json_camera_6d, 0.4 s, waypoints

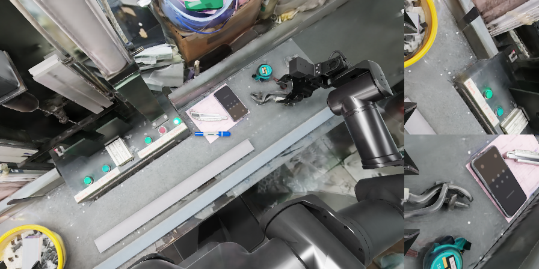R 298 -161 751, -50 13 86, 8 -98 20, 68. L -455 329 493, 0 -36 93, 100 0 0, 83. Camera 759, 0 -20 -98
{"right": {"position": [0.298, -0.161, 0.751], "rotation": [-0.863, -0.170, -0.475, 0.083, -0.977, 0.198], "gripper": 0.068}, "left": {"position": [-0.455, 0.329, 0.493], "rotation": [0.000, -0.934, -0.358, 1.000, -0.001, 0.001], "gripper": 0.083}}

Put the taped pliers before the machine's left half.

{"right": {"position": [0.297, -0.155, 0.786], "rotation": [-0.864, -0.164, -0.477, 0.076, -0.977, 0.198], "gripper": 0.068}, "left": {"position": [-0.455, 0.329, 0.493], "rotation": [0.000, -0.934, -0.358, 1.000, -0.001, 0.001], "gripper": 0.083}}
